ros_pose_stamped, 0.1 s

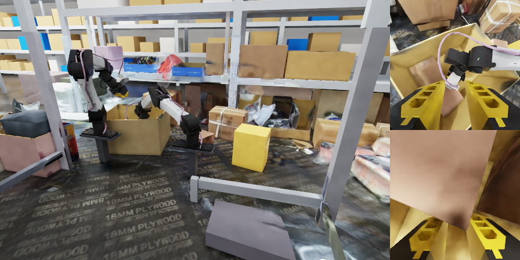R 247 231 60, -36 44 -82, 83 56 -5, 27. L 268 266 340, 47 -40 -79, -38 -90 24, 35. Camera -907 -541 665, 89 25 -38, 28 -96 0
right_pose: {position: {x: 0.2465, y: 0.2314, z: 0.0597}, orientation: {x: -0.453, y: -0.840, z: -0.116, w: 0.274}}
right_gripper: {position: 0.0269}
left_pose: {position: {x: 0.2684, y: 0.2663, z: 0.3400}, orientation: {x: 0.933, y: -0.151, z: 0.278, w: 0.172}}
left_gripper: {position: 0.0353}

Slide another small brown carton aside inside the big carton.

right_pose: {position: {x: 0.2603, y: 0.2350, z: 0.0678}, orientation: {x: -0.464, y: -0.835, z: -0.133, w: 0.263}}
right_gripper: {position: 0.0261}
left_pose: {position: {x: 0.2681, y: 0.2647, z: 0.3427}, orientation: {x: 0.929, y: -0.159, z: 0.284, w: 0.174}}
left_gripper: {position: 0.0358}
